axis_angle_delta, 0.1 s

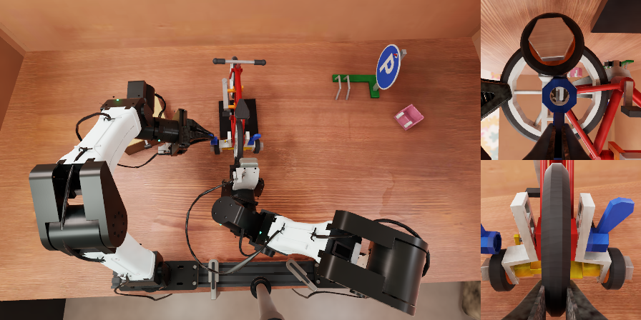R 282 38 112, 96 8 -25, 4 -99 -14, 15. L 341 115 142, 5 -87 -49, 100 5 2, 6. Camera 60 23 786, 32 2 -95, -1 -100 -2

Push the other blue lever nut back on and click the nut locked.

right position: 0.0 0.0 0.0; rotation: -0.90 -0.43 -0.08 0.1; gripper: 0.8
left position: -0.5 -0.8 1.0; rotation: -0.95 0.24 -0.17 2.0; gripper: 0.0
